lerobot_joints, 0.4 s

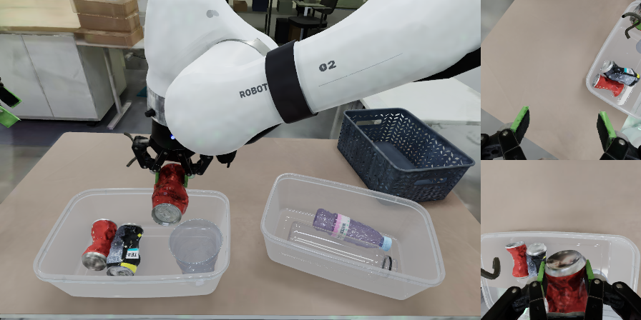R joints 8 8 52 -114 -13 131 68, 331 132 167, 16 17 -97, 4 -99 -16, 49. L joints -27 -48 35 -142 -3 113 64, 388 419 270, 17 -47 -87, -88 -47 8, 83. Camera -94 20 545, 79 -4 -61, -2 -100 4
{"right_j1.pos": 8.5, "right_j2.pos": 8.4, "right_j3.pos": 52.2, "right_j4.pos": -113.6, "right_j5.pos": -13.4, "right_j6.pos": 131.5, "right_j7.pos": 68.2, "right_grip.pos": 58, "left_j1.pos": -26.7, "left_j2.pos": -48.0, "left_j3.pos": 35.3, "left_j4.pos": -141.7, "left_j5.pos": -2.7, "left_j6.pos": 112.7, "left_j7.pos": 64.4, "left_grip.pos": 99}

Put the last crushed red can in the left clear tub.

{"right_j1.pos": 11.2, "right_j2.pos": 12.1, "right_j3.pos": 52.2, "right_j4.pos": -110.0, "right_j5.pos": -16.7, "right_j6.pos": 129.3, "right_j7.pos": 69.8, "right_grip.pos": 10, "left_j1.pos": -26.7, "left_j2.pos": -48.0, "left_j3.pos": 35.3, "left_j4.pos": -141.7, "left_j5.pos": -2.7, "left_j6.pos": 112.7, "left_j7.pos": 64.4, "left_grip.pos": 100}
